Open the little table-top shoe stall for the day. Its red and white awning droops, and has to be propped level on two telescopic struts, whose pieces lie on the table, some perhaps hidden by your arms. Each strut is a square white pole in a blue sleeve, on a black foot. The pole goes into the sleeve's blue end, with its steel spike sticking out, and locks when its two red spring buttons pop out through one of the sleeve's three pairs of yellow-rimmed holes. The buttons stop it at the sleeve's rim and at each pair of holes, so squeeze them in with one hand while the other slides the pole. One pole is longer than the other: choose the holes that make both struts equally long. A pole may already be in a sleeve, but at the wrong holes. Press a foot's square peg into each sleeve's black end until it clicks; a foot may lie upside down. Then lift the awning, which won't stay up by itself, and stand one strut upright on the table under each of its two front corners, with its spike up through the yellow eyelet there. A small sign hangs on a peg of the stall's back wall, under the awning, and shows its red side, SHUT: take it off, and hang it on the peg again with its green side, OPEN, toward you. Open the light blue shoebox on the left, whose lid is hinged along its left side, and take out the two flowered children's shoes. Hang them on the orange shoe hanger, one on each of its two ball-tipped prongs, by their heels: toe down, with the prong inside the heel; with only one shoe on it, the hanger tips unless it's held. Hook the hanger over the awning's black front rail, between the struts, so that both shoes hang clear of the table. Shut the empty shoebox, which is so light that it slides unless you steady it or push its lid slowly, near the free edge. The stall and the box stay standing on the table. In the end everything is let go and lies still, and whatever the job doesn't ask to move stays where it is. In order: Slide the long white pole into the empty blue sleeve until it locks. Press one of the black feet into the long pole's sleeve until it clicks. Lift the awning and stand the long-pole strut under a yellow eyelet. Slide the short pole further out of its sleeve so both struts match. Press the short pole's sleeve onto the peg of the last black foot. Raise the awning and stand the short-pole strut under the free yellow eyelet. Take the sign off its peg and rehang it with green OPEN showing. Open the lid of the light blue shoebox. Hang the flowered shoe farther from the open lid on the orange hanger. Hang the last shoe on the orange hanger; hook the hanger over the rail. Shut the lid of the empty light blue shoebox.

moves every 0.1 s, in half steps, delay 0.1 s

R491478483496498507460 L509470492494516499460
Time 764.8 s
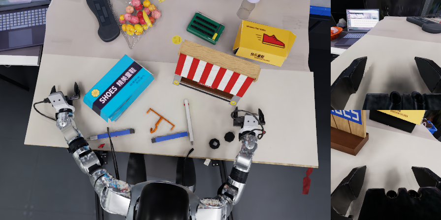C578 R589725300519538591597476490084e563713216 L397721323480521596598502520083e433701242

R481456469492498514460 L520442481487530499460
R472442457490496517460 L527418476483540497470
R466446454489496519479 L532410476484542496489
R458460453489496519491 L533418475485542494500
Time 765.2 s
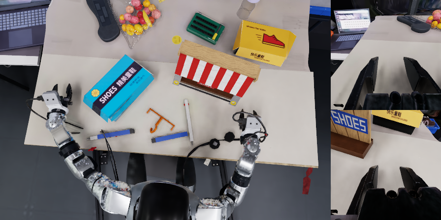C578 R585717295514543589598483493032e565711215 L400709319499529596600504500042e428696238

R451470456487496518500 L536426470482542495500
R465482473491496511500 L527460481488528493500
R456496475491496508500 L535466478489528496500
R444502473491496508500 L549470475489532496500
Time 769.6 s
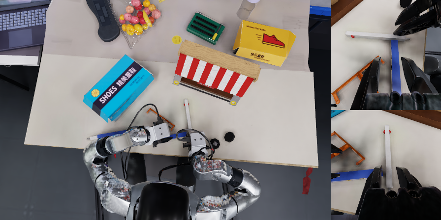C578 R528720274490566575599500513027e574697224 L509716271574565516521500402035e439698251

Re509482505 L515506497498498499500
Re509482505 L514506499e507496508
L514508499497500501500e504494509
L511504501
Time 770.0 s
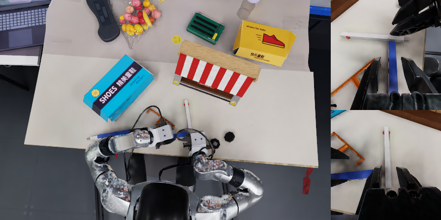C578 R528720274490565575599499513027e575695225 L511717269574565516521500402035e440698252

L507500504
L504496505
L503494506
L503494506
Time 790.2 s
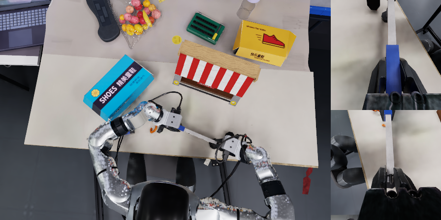C578 R547715264431567528538500592013e582665208 L517718275569566471462499407018e447686262

R483498509 L504498497
R484498507 L504498497
R486498508 L504498497
R485500510
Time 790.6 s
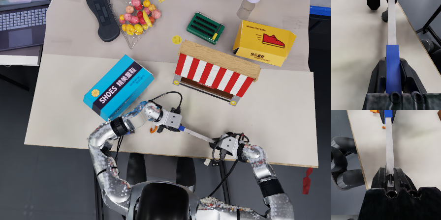C578 R544715265431567528538500592013e582666208 L517718275570566471462499407018e447686262

R485500510
R486500508
R486498508
R489500508
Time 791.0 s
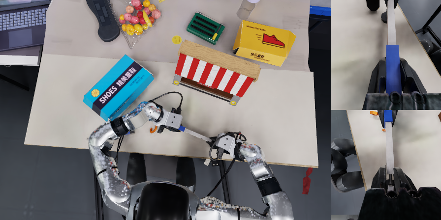C578 R542715266431567528538500592013e582668209 L517718275570565470462499408018e448686262

R488500509
R485500510
R486500508
R486500508
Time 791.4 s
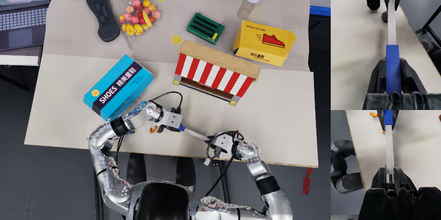C578 R539715267431567528538500592013e582669211 L517718275570566471462499407018e448686262

R486500508
R488500509
R488500509
R486500508
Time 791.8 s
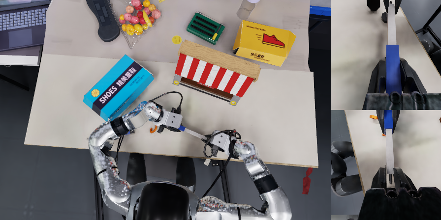C578 R537715268431567528538500592013e582670212 L517718275570565471462499408018e448686262

R489500508
R492500507
R494500506
R494502506
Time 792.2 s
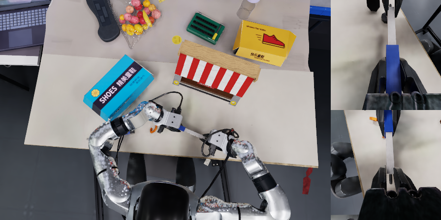C578 R536715269431567528538500592013e582672213 L517718275570565470462499408018e448686262

R494502506
R494500506
R495500504
R497500505
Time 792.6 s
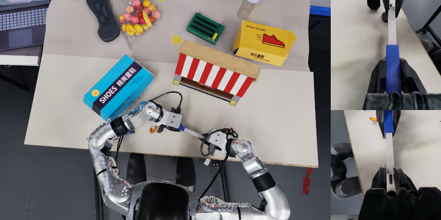C578 R535715269431567528538501592013e582672213 L517718275569566471462499407018e447686262

R497500505
R497500505
R497500505
R497500505
R497500505
R497500505 L501500498501500498520
R497500505 L501500498501500498520
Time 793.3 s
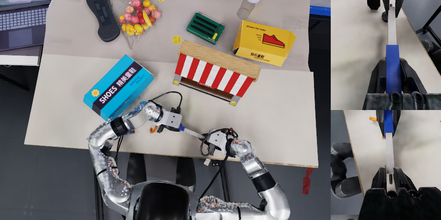C578 R535715269432567528538500592013e582672213 L517718275570566471462499407020e447686262

L501500498500500500514
hold
hold
hold
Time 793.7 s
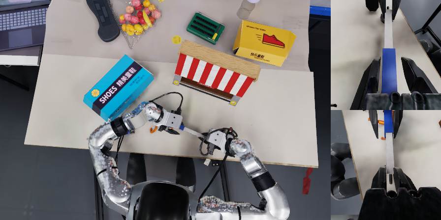C578 R535715270432567529538499592013e582672214 L517718274569565470461499408035e448686262

hold
R509484492494502490490 L490496506505500512500
R520470484489502482490 L483490506510502526500
R526458478486504476490 L477490508514504536500
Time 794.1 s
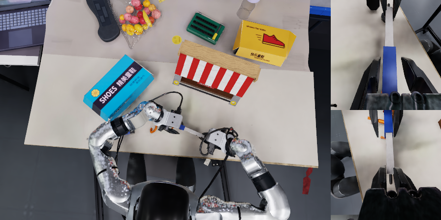C578 R537713269436571528539498592013e582670214 L517716275566569472461499408035e448684263

R525458475483504477490 L474498506515504538500
R527460476483506477490 L473504508517502539500
R529462477483506477490 L476506505517502539500
R522478485488506484490 L485506503510502526500
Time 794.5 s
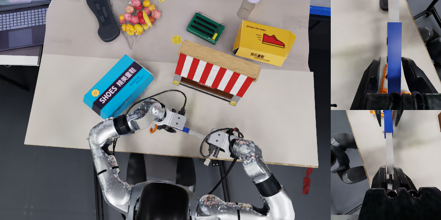C578 R540704266447581523539499592013e581664214 L513715276549584478459499409035e451677266

R519480487489506482490 L490508501510502524500
R519482490489506482490 L494506503510502524500
R521478491492506482490 L496504503513502526500
R521492491491506488490 L495506504509500517500
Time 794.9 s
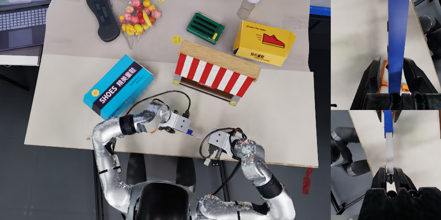C578 R542700264455587520540499592013e581663216 L513715275537591481457498410035e456673267

R516494493492506491490 L495506504508500514500
R514492496493504492490 L500504504508500514500
R514490496494504490490 L503502504508502514500
R515492494494504490490 L500502504508500514500
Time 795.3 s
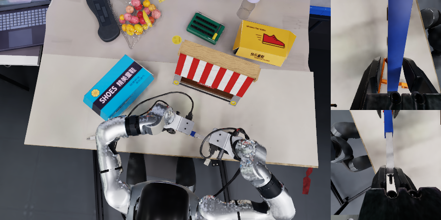C578 R544698263459589518540500592013e581662217 L513716275530594483457498410035e459671268

R515490494494506490490 L499502506508500514500
R514490496494506490490 L499502506509500512500
R510496499497504494490 L499502506507498508500
R509502500 L498500508504498505500
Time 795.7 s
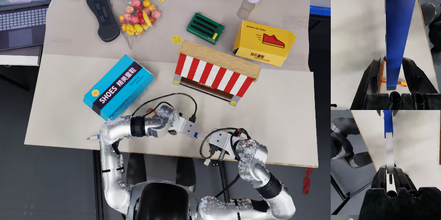C578 R545695262465592516541500591013e580661219 L514716274523596486456498410035e462669268

R506504501 L499500506
R506504501 L498498508
R506504501 L499500506
R506504501 L499498506
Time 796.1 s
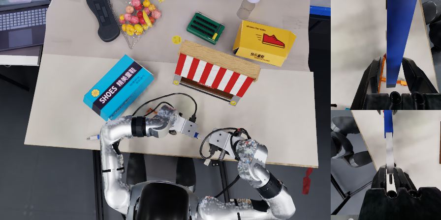C578 R546696262465592516541500591013e580660219 L514716275523597487456498410035e462669268

R503500502 L500500504
hold
hold
hold
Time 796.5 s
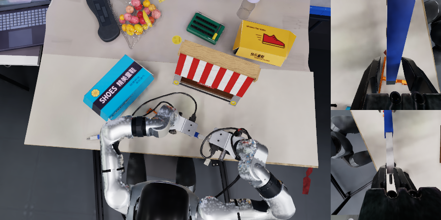C578 R546696262465592516542500591013e580660219 L513716275523597488457499410035e463669268

hold
hold
L500500500500500500472
L500500500500500500472
L500500500500500500484
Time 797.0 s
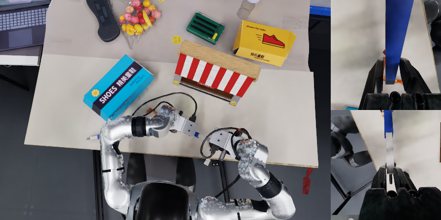C578 R546696262465592516542500591013e580660219 L513716275523597488456499410021e463669268

L500500500500500500491
L500500500500500500491
L500500500500500500491
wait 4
R500500500500500500523
R500500500500500500523
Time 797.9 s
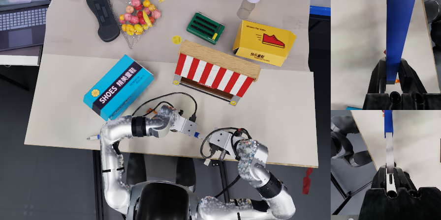C578 R546696262465592516542500591014e580660219 L513716275523597488456499410017e463669268

R500500500500500500518
hold
hold
hold
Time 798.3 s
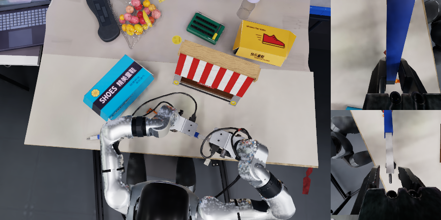C578 R546696262465592516542500591034e580660218 L513716275522597488456499410017e463669268

hold
R526502487500500500524 L500492500
R551502474500500500524 L500484500
R560504474501498503514 L500476500499496493490
R544506483502494508500 L497474501496492486490
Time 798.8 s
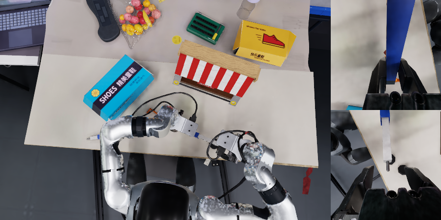C578 R553696259467593517545500589056e580659212 L513715276522597488456499410017e462668268

R531518499503494511500 L497470501492486473490
R523530508503496511500 L496470500490484465490
R516536516504498514500 L496466500490482460490
R521538516504500514500 L498462499491482458490
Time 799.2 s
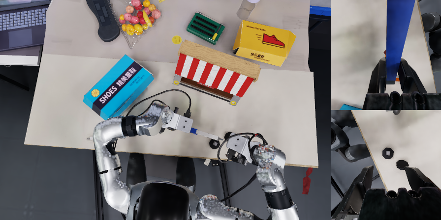C578 R559700259463591517543500590057e579656205 L512711277537592487465501406017e455670267

R521538516504500514500 L501462498491482456490
R520538518504500514500 L500460500492482454490
R520536518505500512500 L500458500493482455490
R522536517505500512500 L500456500493484455490
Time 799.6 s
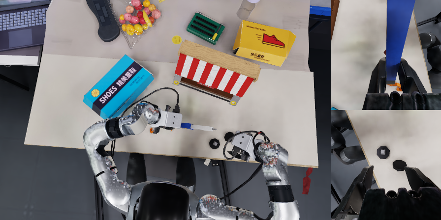C578 R563708263455587520543501590057e580659208 L510706277562577489480502402017e445677263

R525536516504500509500 L500456500493484455490
R524536518504500509500 L497456501493482455490
R525536516504500509500 L496456503493482455490
R525536516506500510500 L495454504493482455490
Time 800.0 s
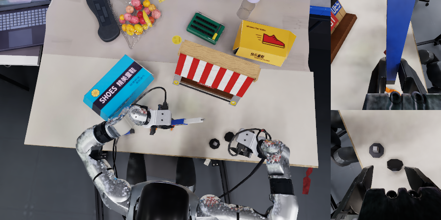C578 R567714266451585522542501591057e581663210 L510701278578562493491500400017e438682258

R523530513504502509500 L495454504493482455490
R519522511503502506500 L494452503495482456490
R511510504 L491454504495482456490
R504504500 L490452506495482456490
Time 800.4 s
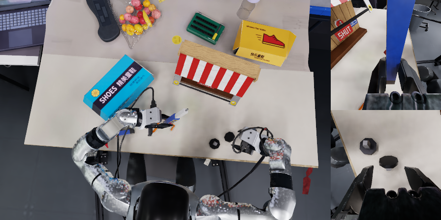C578 R570719269448582524543501590057e582667213 L508696279592540501503496400017e433688251

L489454508493482455490
L489452508493482455490
R497498496 L489454508493482455490
R497498496 L487454507493482455490
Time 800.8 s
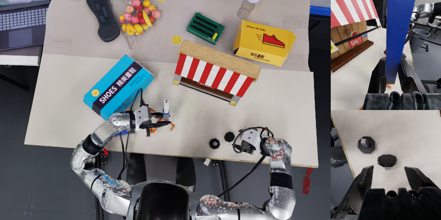C578 R571720269448582524543501590057e582668214 L505690281598514513515487402017e430695244

L487456507493482455490
L485456506492482457490
L484456507492482457490
L483458506492482457490
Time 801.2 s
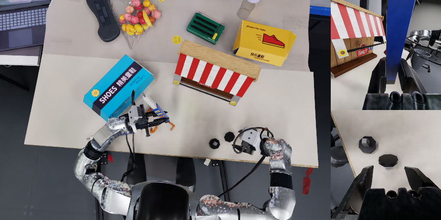C578 R571719268448582524543501590057e582668214 L503684284596491525523478405017e431701238

L483460506492482457490
L483462506491482458490
L490472501495488472490
L491476500496490475490
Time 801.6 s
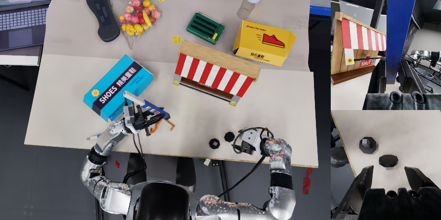C578 R571719268447582524543501590057e582668213 L500679286589472536527469409017e434707234

L492480498496490475490
L489480499492490473490
L494484494495494484490
L496486495495496484490
